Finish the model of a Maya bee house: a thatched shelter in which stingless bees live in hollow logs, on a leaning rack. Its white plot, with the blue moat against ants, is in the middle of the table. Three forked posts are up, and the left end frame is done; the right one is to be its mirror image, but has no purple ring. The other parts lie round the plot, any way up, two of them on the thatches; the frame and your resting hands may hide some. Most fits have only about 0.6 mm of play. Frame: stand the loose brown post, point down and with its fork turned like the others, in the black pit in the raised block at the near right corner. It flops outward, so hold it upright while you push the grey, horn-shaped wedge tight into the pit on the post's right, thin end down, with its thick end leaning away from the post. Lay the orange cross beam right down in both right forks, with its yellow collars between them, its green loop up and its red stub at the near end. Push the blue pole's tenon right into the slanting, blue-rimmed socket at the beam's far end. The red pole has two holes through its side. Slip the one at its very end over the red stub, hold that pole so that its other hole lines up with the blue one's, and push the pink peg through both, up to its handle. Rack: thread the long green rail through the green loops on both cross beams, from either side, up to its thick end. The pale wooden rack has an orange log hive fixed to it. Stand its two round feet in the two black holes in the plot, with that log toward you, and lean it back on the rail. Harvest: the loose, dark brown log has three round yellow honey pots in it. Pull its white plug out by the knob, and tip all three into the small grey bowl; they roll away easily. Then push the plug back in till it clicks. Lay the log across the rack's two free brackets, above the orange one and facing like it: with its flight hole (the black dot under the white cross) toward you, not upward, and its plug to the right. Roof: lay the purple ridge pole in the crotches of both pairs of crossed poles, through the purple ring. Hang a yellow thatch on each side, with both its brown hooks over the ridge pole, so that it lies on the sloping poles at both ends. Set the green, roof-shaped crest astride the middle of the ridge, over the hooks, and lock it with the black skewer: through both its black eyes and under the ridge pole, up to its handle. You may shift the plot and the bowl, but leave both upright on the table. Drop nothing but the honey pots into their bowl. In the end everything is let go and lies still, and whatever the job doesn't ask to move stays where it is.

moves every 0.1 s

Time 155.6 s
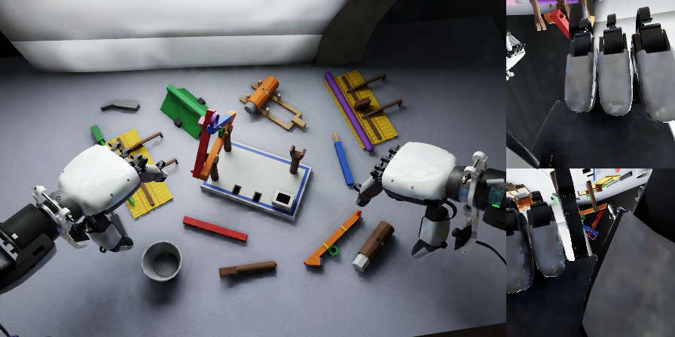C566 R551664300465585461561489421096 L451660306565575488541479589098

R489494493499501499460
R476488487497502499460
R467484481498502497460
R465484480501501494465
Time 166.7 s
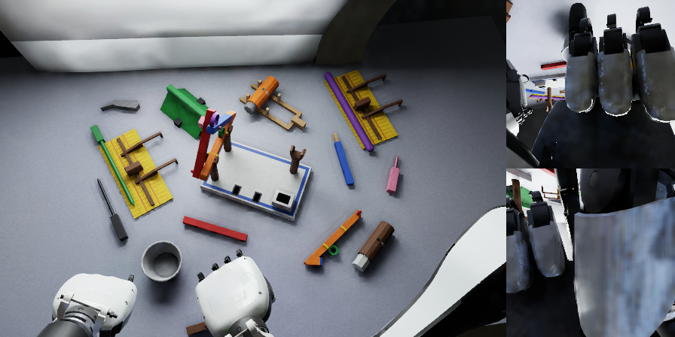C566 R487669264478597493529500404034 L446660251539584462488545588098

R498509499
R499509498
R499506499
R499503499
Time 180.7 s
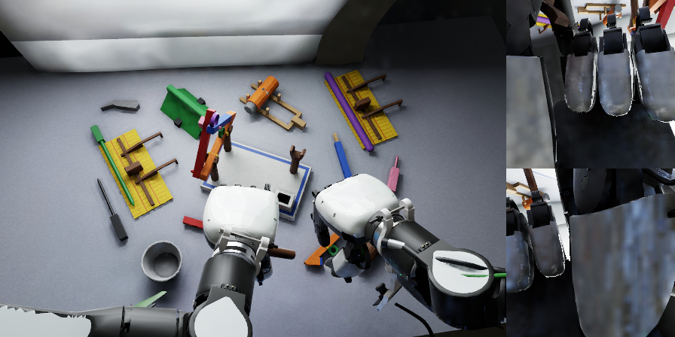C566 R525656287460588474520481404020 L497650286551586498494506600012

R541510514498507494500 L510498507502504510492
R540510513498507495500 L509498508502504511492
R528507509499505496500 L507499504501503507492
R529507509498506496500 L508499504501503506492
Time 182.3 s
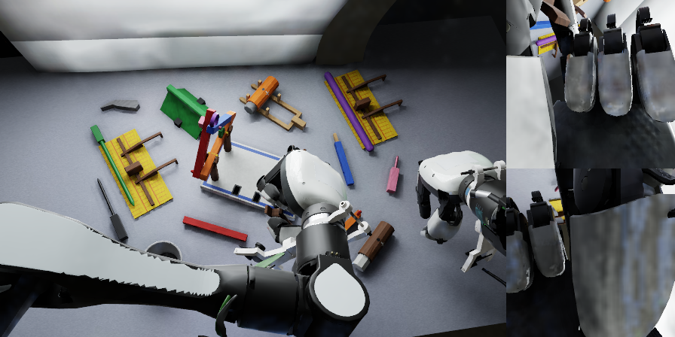C566 R567667301472593475489471405020 L505647299496600504515497599012

L515500512504506517492
L517500512504506517492
L518502512504507517492
L518503512504507517492
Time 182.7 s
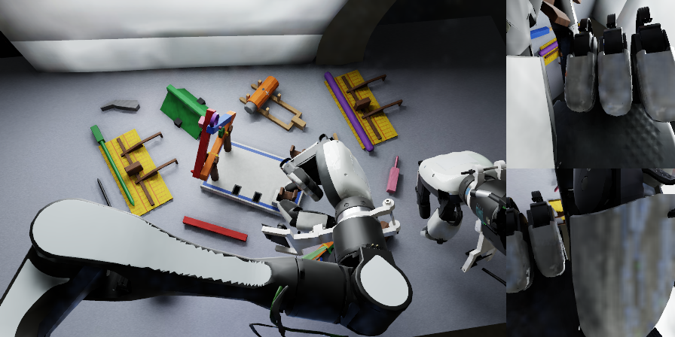C566 R567667301471592475489471405020 L509647305471595511524496597012

L518504511504507517492
L517505511504507516492
L513504506502504509492
L510506505502503507492
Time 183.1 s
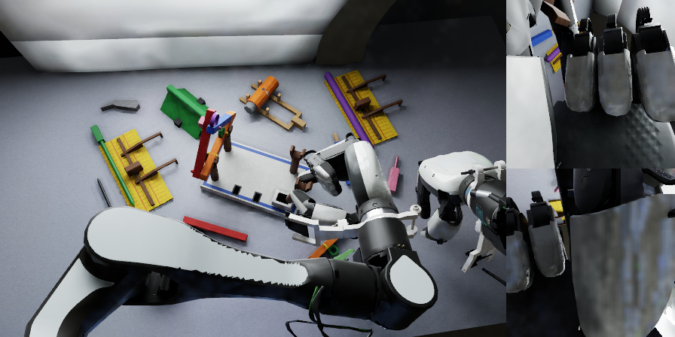C566 R567667300471592475489470405020 L514648309455588517532498595012

L507507506502504509492
L506507507502503508492
L505506502501502504492
L503505501
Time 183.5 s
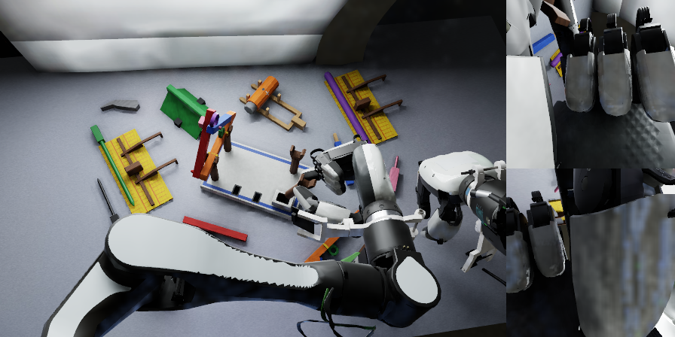C566 R567667300471592474489470405020 L515651311448583521535499594012

L500505500
L499507501
L499508501
L499507501
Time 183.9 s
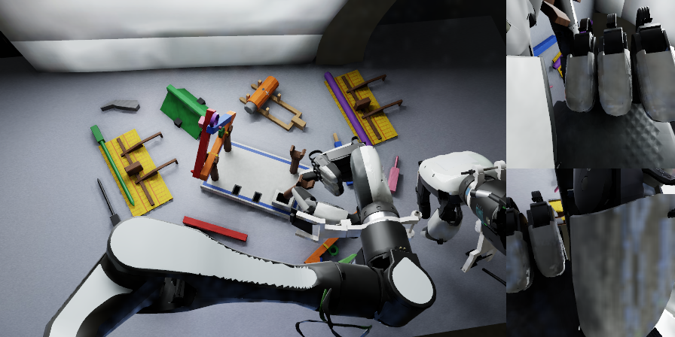C566 R567667300471592474489470405020 L514653312448583521535498594012

L500503500
hold
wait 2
L500502499499501501492
L498505498498501500492
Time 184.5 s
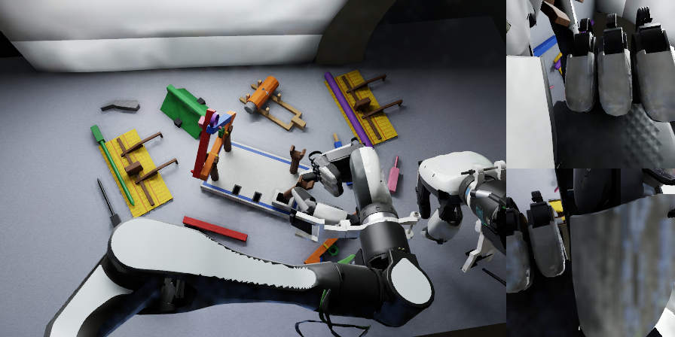C566 R567667300471592474489470405020 L514654312448583521536499593012

L497509499
L496512501
L496513502
L497511502
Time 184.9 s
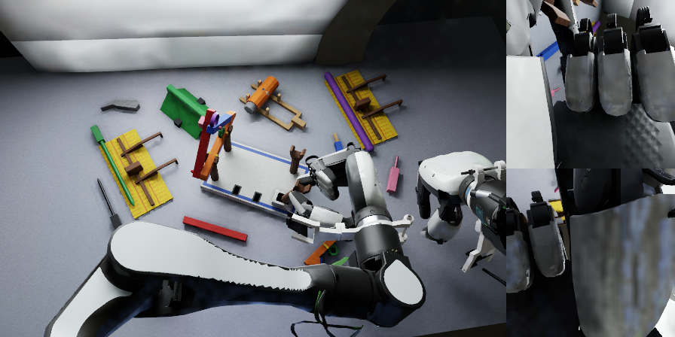C566 R567667300471592474489470405020 L513658312448583520536500593012

L498510501
L499506500
L499505500
L499506500
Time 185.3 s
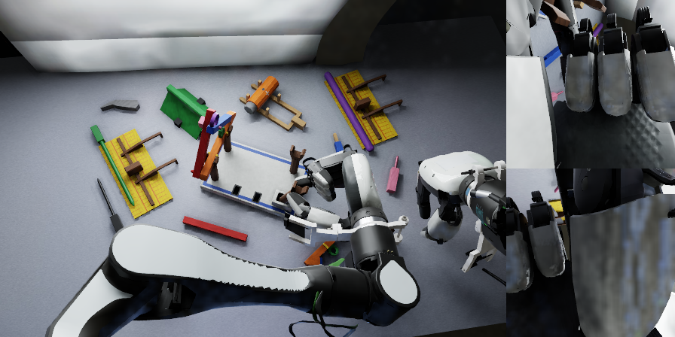C566 R567667300471592474489470405020 L513660312448583520536500593012

L498508500
L498507501
L499504500
hold
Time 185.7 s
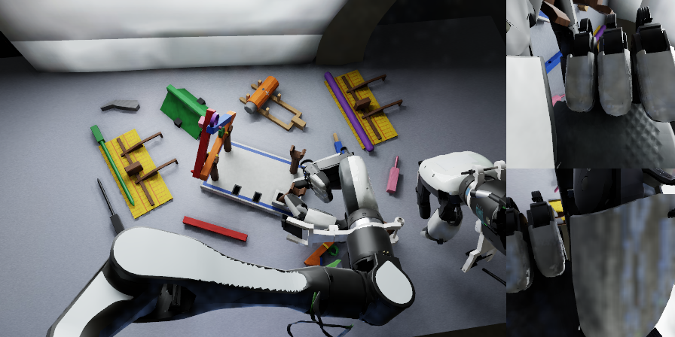C566 R567667300471592474489470405020 L512663312448583520536500593012

hold
hold
L500501500500500500518
L500501500500500500518
L500500500500500500513
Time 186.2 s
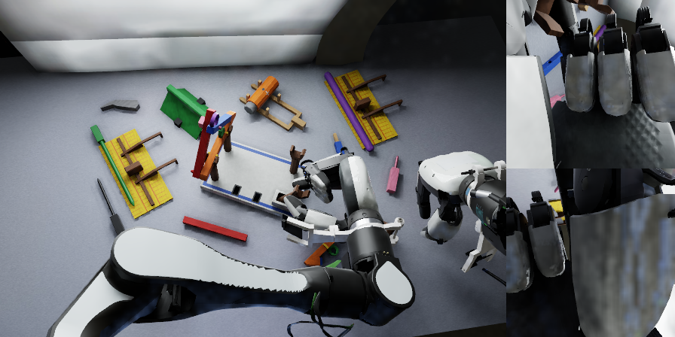C566 R567667300471592474489470405020 L512663312448583520536500593016

L500500500500500500508
L500500500500500500506
L500500500500500500505
L500500500500500500505
L500500500500500500505
L505491498
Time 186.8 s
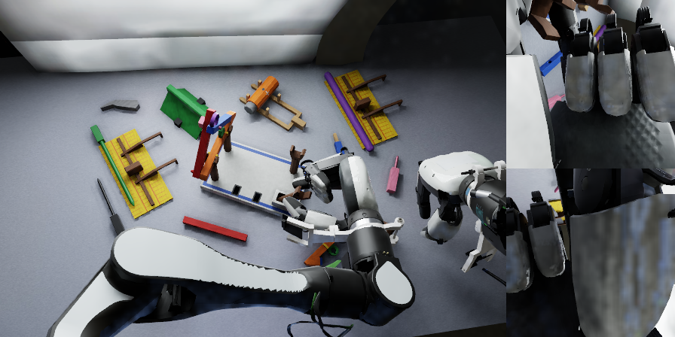C566 R567667300471592474489470405020 L512663312448583520536500593019

L510483497
L510479496
L509478497
L498475498501501497500
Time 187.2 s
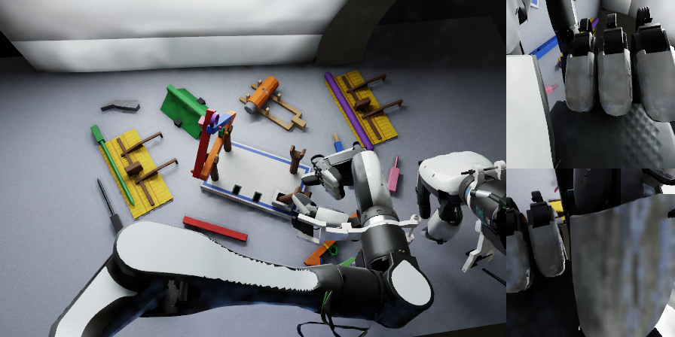C566 R567667300471592474489470405020 L516655311449583521537499593019

L488471500501501495500
L472464503501499493518
L460460506501497491518
L455467506501496492514
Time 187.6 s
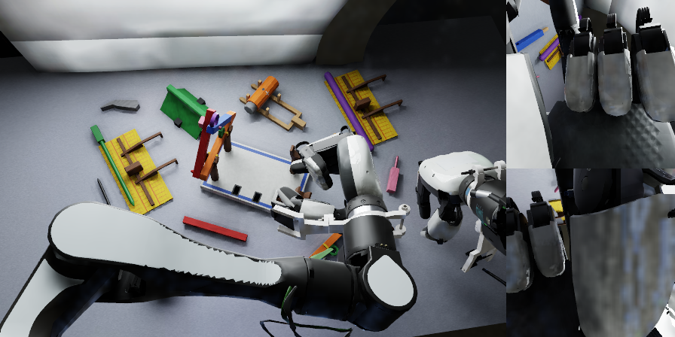C566 R567667300471592474489470405020 L508642311459588522537494593029

L456476506501495493509
L459481505500495493507
L459485505500494493505
L459487507500493492505
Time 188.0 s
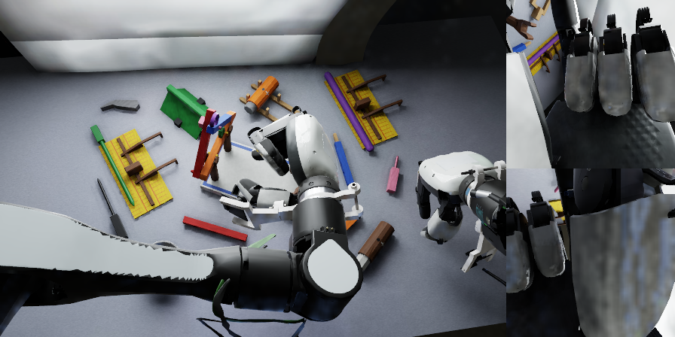C566 R567667300471592474489470405020 L494635312467592520530490595032

L458488508501493492505
L457491509500491491500
L457494511500490490500
L461496511500491491500
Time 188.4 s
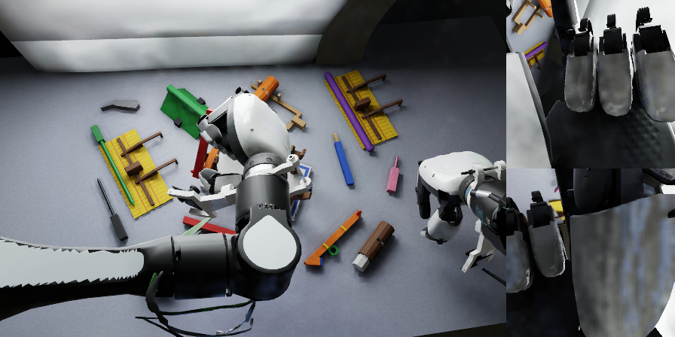C566 R567667300471592474489470405020 L479632315478596518518486597033

L463499514499490491500
L464502518499489489500
L470502517499491491500
L469504520499491491500
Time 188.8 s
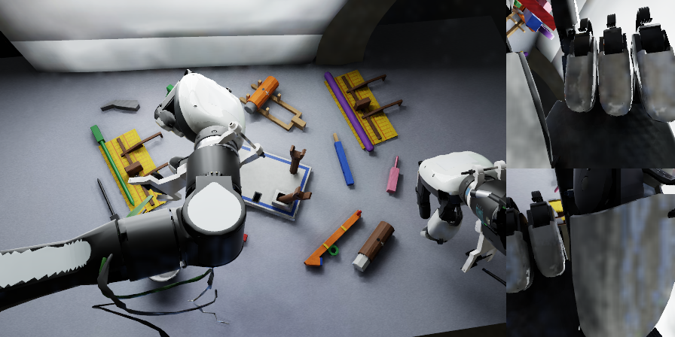C566 R567667300471592474489470405020 L468634321489598515505486599033

L470508523499491488500
L475507520500492490500
L473508522500492491500
L473511525499492489500
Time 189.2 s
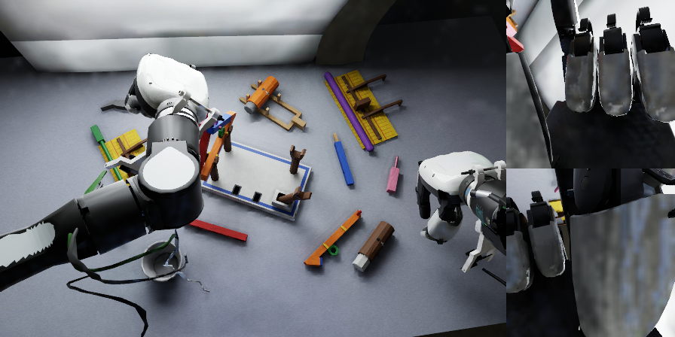C566 R567667300471592474489470405020 L460637329504599514492486599033

L475511523499493490500
L474510524500493490500
L474511526500493489500
L475511527500493490500
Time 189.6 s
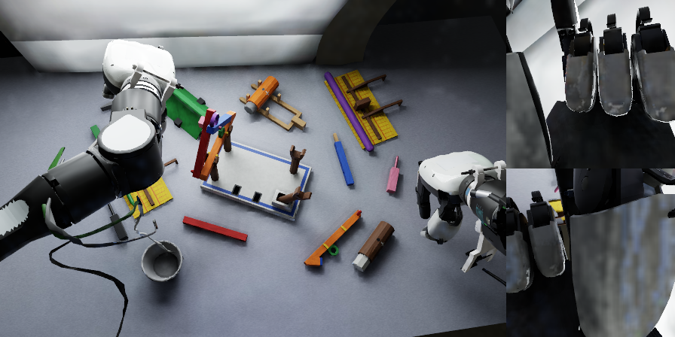C566 R567667300471592474489470405020 L451641339518597515481488597033

L474513527500493490500
L476515528500494489500
L477516528499494490500
L479517527499495491500
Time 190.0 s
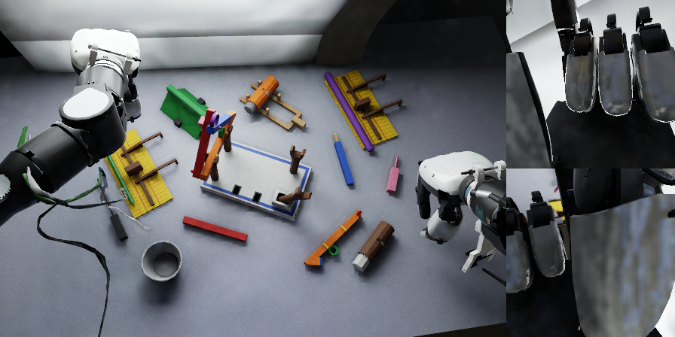C566 R567667300471592474489470405020 L441647349531594518471491595033

L481519526500495491500
L481521525499495491500
L488514516499497495500
L491517515499497495500
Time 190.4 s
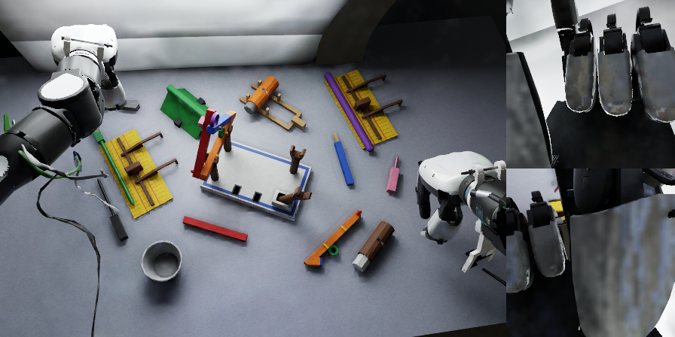C566 R567667300471592474489470405020 L434653357539590520464495593033

L491524517499497494500
L490527518498497495500
L493518512499498497500
L498516509499498498500
